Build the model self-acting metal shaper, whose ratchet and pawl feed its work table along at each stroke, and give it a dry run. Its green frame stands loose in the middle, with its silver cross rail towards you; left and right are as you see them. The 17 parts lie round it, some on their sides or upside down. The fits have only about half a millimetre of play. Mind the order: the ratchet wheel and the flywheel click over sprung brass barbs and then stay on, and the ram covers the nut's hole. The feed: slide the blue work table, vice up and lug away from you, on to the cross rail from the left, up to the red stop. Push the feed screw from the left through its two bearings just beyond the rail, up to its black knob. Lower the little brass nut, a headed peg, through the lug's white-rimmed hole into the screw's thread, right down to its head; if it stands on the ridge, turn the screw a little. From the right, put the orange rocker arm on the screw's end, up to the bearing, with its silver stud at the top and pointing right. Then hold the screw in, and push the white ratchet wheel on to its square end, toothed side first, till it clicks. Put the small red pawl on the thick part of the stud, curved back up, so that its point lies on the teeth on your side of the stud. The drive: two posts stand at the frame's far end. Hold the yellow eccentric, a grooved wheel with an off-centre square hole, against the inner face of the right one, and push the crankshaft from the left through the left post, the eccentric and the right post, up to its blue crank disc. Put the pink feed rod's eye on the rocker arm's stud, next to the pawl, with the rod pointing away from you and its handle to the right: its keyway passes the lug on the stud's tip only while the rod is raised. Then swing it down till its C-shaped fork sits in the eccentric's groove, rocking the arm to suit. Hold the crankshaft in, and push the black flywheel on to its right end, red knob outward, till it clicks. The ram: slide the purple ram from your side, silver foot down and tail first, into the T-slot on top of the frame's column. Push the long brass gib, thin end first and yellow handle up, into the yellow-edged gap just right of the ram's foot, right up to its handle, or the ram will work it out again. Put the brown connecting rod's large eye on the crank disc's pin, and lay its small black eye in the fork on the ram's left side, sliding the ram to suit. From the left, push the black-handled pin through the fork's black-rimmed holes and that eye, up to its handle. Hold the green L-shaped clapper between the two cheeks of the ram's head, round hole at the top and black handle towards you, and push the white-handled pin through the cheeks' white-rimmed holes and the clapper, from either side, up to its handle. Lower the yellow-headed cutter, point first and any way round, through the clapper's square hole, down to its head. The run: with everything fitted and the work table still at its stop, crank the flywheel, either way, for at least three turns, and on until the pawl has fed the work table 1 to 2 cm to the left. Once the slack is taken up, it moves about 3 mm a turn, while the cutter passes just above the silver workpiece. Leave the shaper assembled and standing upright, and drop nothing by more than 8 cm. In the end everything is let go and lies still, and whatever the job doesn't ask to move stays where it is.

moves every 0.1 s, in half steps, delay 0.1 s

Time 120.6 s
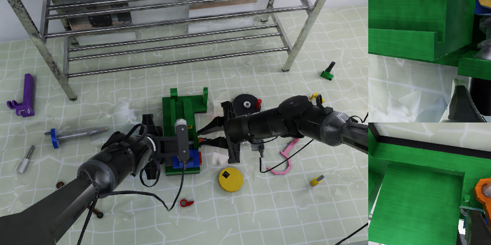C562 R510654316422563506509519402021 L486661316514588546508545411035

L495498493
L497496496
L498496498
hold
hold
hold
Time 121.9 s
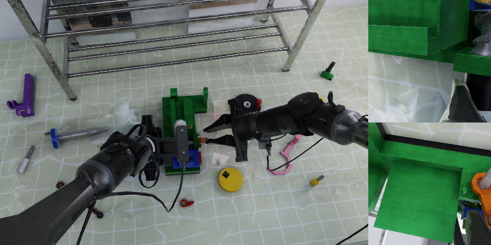C562 R514650316422563506509520402021 L485660316513588545508545411035

R535464493514494500505
R527464491527486497505
R523460491543478496509
R526456489551474495507
R532452486564470492511
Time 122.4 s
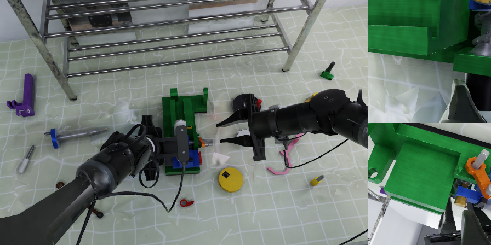C562 R521642314422562509517535408030 L485660316513588545508545411035

R536448487570468491509
R538448487576466488513 L498492498
R540448487578468486509 L497484494
R540450485581468482512 L496470485
R541454483581468482508 L493462479
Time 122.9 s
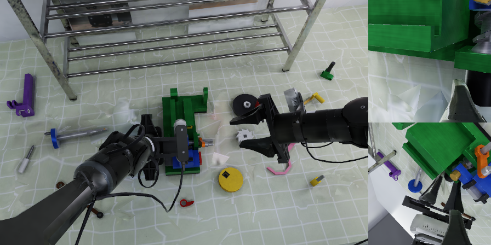C562 R528632309423561519541570441050 L485658315514588546507545411035

R539456483580470478509 L493460473
R539458483580470478505 L494462469
R539460483580472476500 L515462480499494490505
R539464481580472472500 L535458493501490480505
R539468479579474470500 L567446509500482466513
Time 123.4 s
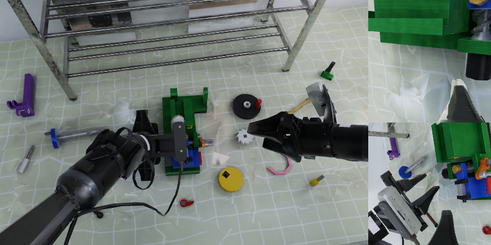C562 R536624302425557533560580497060 L485648312515587548508547412037

R539470479579476470500 L590430520502478454511
R539472481579476466500 L616434525497472443516
R537474479577476464500 L632448525490470438512
R537476479578478462500 L644482523478470439510
R537480479576480461500 L648508521470470440505
